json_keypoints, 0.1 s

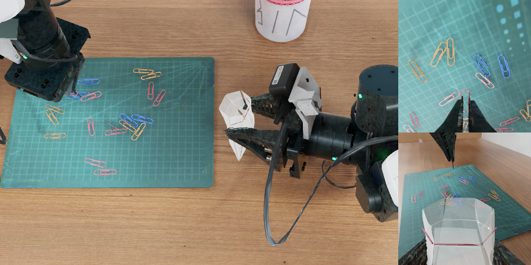R 368 -15 70, 32 93 -19, 94 -33 -3, 48. L 418 225 68, 11 -2 -99, 92 -38 11, 7. Camera -22 7 715, 50 5 -87, 4 -100 -3
{"right": {"points": [329.7, -126.9, 92.1, 335.6, -4.2, 70.5, 400.1, -26.6, 68.7]}, "left": {"points": [404.7, 226.8, 187.3, 430.7, 219.7, 69.6, 406.2, 229.8, 66.6]}}

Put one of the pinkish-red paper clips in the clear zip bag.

{"right": {"points": [329.7, -126.9, 92.0, 338.1, -5.1, 70.3, 397.4, -25.7, 68.5]}, "left": {"points": [399.1, 214.2, 196.2, 424.0, 202.5, 78.8, 404.6, 213.7, 75.8]}}
